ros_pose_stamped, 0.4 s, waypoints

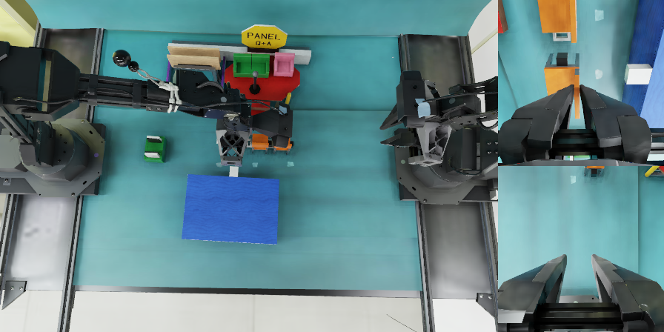R 13 -270 223, 1 47 -88, 100 -2 0, 25. L 30 37 107, -1 0 -100, -100 3 1, 5. Camera -205 1 869, 22 0 -97, 2 -100 0
right_pose: {position: {x: 0.0128, y: -0.2698, z: 0.2234}, orientation: {x: -0.691, y: -0.681, z: -0.174, w: 0.170}}
right_gripper: {position: 0.0248}
left_pose: {position: {x: 0.0303, y: 0.0372, z: 0.1074}, orientation: {x: 0.695, y: -0.719, z: -0.003, w: 0.003}}
left_gripper: {position: 0.0046}

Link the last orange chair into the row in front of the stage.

right_pose: {position: {x: 0.0127, y: -0.2697, z: 0.2236}, orientation: {x: -0.691, y: -0.681, z: -0.174, w: 0.170}}
right_gripper: {position: 0.0252}
left_pose: {position: {x: 0.0309, y: 0.0331, z: 0.1076}, orientation: {x: 0.695, y: -0.719, z: 0.001, w: 0.006}}
left_gripper: {position: 0.0000}
